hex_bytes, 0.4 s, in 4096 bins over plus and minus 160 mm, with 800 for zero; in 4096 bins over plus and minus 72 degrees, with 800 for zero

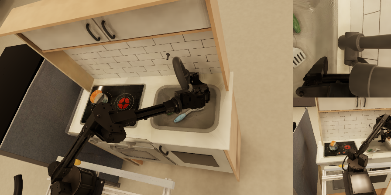R -100 660 424, -13 66 74, 14 -73 67, 52. Camera 767, -34 80 50, 92 40 0

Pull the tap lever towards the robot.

7E46F18787F27FF7FE000
